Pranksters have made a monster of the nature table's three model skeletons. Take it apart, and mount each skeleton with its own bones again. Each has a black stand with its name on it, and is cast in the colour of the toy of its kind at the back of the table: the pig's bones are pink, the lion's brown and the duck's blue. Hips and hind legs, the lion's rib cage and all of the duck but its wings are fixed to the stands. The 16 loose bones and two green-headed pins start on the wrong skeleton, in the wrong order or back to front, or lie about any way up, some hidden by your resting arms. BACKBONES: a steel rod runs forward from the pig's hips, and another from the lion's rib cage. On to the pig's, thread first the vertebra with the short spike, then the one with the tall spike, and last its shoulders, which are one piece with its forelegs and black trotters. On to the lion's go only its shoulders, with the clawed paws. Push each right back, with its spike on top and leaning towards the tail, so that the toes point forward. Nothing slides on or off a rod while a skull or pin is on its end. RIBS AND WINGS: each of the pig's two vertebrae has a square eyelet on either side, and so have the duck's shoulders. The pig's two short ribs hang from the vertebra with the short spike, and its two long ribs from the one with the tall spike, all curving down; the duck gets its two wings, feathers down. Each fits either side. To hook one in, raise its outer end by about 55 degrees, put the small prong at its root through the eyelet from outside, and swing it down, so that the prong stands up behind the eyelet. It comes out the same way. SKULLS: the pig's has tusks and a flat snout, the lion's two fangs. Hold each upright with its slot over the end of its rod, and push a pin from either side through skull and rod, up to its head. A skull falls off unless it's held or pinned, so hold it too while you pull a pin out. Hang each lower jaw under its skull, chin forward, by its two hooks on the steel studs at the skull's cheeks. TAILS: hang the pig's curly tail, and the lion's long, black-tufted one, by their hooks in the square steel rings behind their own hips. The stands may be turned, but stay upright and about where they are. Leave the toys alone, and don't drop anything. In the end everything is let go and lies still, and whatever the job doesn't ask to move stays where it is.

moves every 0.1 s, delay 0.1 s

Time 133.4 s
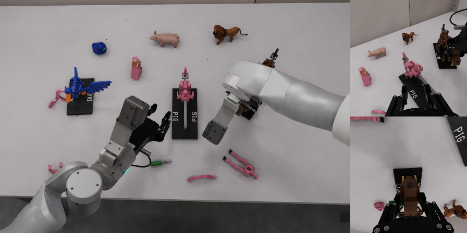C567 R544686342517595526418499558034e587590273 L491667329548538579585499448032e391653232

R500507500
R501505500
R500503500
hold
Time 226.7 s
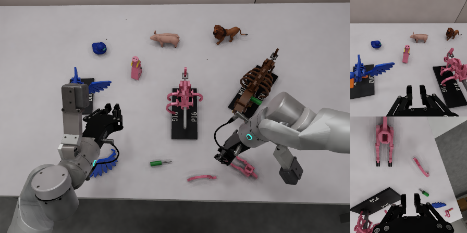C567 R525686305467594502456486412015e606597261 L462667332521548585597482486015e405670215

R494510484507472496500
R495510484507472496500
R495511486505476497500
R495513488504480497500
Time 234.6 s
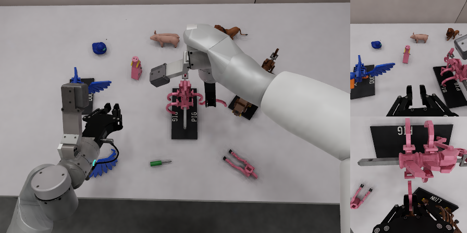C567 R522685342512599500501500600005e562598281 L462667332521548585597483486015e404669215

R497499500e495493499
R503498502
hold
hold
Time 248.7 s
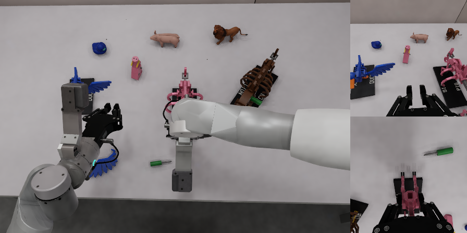C567 R505690319501598520400500502028e578599278 L462667332521548585597483486015e404669215

R501499509
R500500509e492491501
R499500508e491489501
R501499509
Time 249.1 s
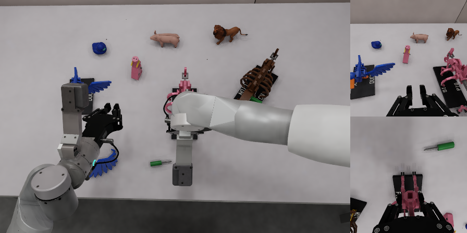C567 R505690322500598520400500502028e576598279 L462667332521548585597483486015e404669215

R501500510
R501500509
R500500509
R500500510e493496501
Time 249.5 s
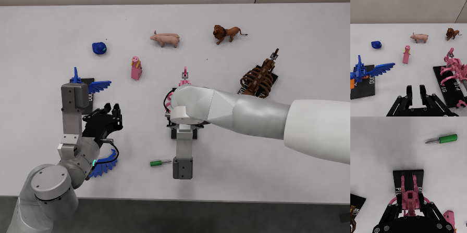C567 R505690326501598520400500502028e574597279 L462667332521548585597483486015e404669215

R500500512e492496501
R501500514
R501500510
R500500508
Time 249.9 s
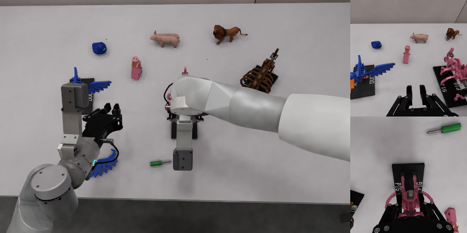C567 R505690331501598520400500502028e572596280 L462667332521548585597483486015e404669215

R500500508
R500500508
R500500508
R500500505
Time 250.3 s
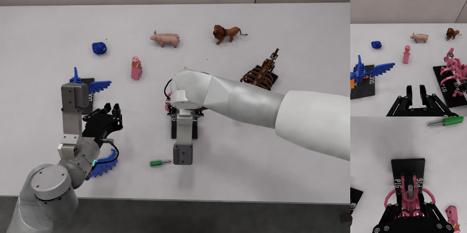C567 R505690334501598520400500502028e571597280 L462667332521548585597483486015e404669215

R500500505
R500500507
R500500505
hold
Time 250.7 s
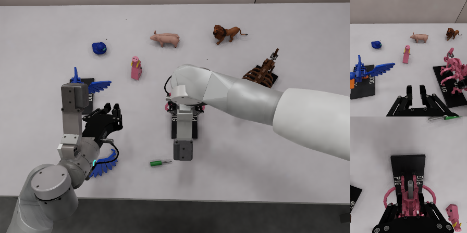C567 R505690336501598520400500502028e570597280 L462667332521548585597483486015e404669215

hold
hold
R500500500500500500514 L500497497503508505540
R500500500500500500512 L500494494505517509540
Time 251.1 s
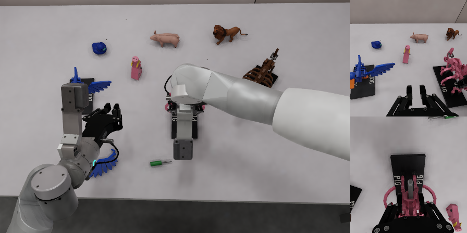C567 R505690336501598520400500502028e570597280 L462667332523548585597484483021e402667215

R500492498500500500510 L496493493505522513532
R500483496 L495493493506523515514
R499474496 L493493494507523515505
R499470495 L494494493506524515500
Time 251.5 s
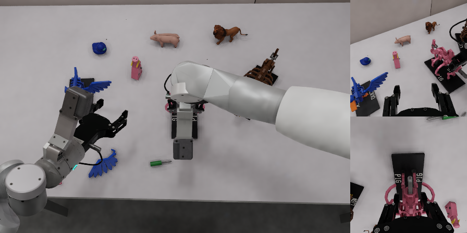C567 R505685335501598520400501502038e570595280 L463663329542546578587503451059e386652215

R499474497 L493494494506524515500
R499479499 L494492495506524515500
R500486500e497484497 L495493494506523515500
R500489501e496485497 L495492495507523515500
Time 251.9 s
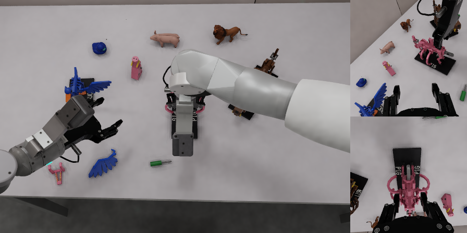C567 R505676334500598520400500502038e572590278 L462660325559549564561525425059e376634218

R502494501 L496492494507524514500
L496490495507524513500
L496489496507524514500
L498489496507524513500
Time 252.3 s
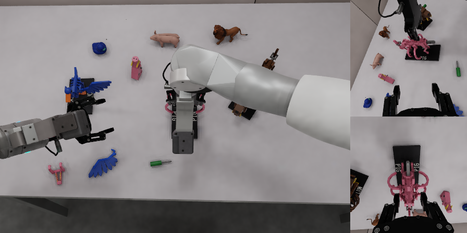C567 R505674335501598521400500502038e571586278 L460658321568558545522543412059e375629223

Re495492499 L499488496507524512500
Re494491498 L498488496507524513500
L499488496507524513500
L500488496507524513500
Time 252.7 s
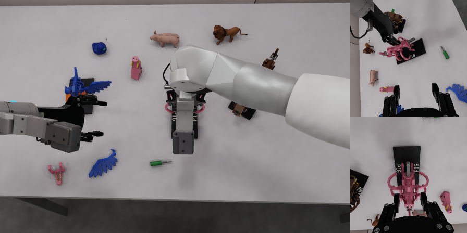C567 R505674334501598520400500502038e570584277 L459655318568568526480552417059e379630233

L499488495507524513500e500464525
L498488494507524513500
L492490495506521513500
L492491496505517512500
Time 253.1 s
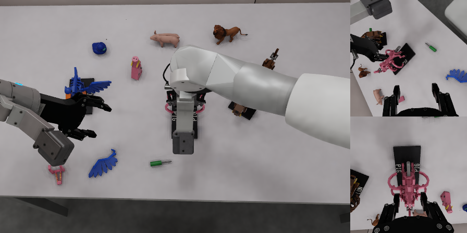C567 R505674334501598520400500502038e570584277 L459651314562578510444553436059e380618243

L492492494505515511500
Re496495499 L494491492505515510500
Re496495499 L494491493504514509500
L495491494504514509500
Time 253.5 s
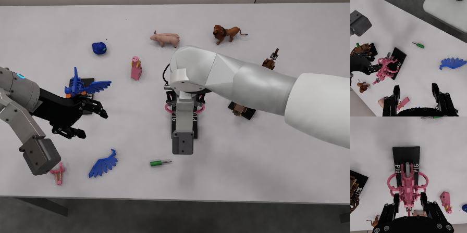C567 R505674334500598520400500502038e569583277 L457648311552585502424547455059e381601245

L494491493505515510500
L494491491505517510500
L495494492504515509500
L495498494503512508500e509476501
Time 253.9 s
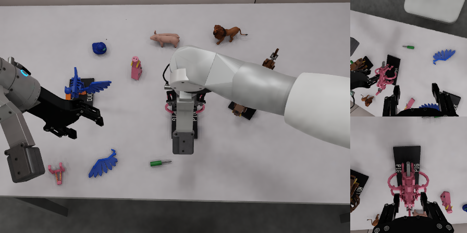C567 R505674334501598520400500502038e569583277 L455644308541591497411539477059e384588246

L496515495504515509500
L496530496505518511500
L497548494504520511500
L498558495504521511500e509507517
